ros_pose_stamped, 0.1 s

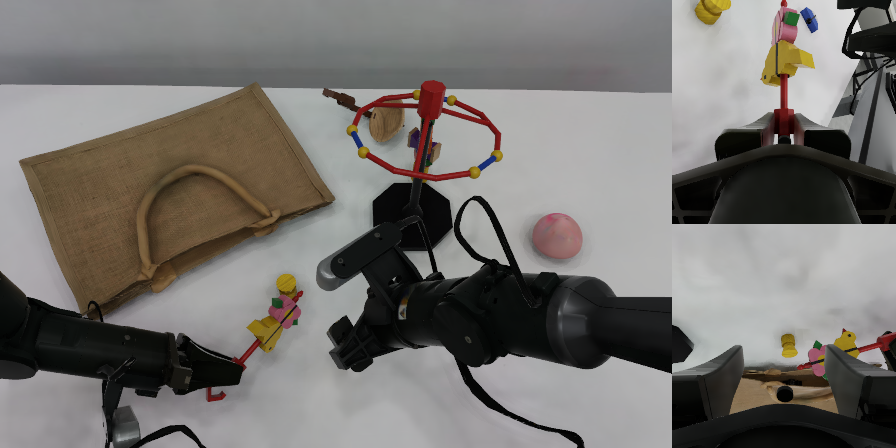R 252 -7 116, 33 41 -85, -66 74 10, 66. L 204 148 68, 4 -84 -53, -49 -48 73, 18. Camera 4 1 698, 54 4 -84, 3 -100 -2
right_pose: {position: {x: 0.2519, y: -0.0074, z: 0.1161}, orientation: {x: -0.331, y: 0.904, z: 0.141, w: 0.233}}
right_gripper: {position: 0.0660}
left_pose: {position: {x: 0.2037, y: 0.1476, z: 0.0680}, orientation: {x: 0.849, y: -0.214, z: 0.138, w: 0.462}}
left_gripper: {position: 0.0175}

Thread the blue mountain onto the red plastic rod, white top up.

right_pose: {position: {x: 0.2553, y: -0.0248, z: 0.1166}, orientation: {x: -0.418, y: 0.880, z: 0.103, w: 0.200}}
right_gripper: {position: 0.0655}
left_pose: {position: {x: 0.2038, y: 0.1477, z: 0.0681}, orientation: {x: 0.849, y: -0.215, z: 0.138, w: 0.462}}
left_gripper: {position: 0.0000}
